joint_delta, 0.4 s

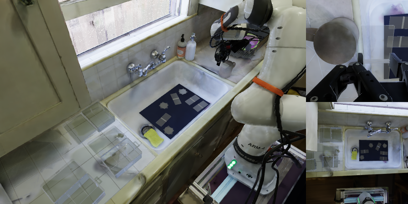R joints -49 30 3 -107 -3 139 -42, 445 -469 124, 1 -3 -100, 5 100 -3, 46. Camera -49 565 868, 51 -46 -73, -67 -74 0

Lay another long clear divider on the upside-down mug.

R487511486553529441540460
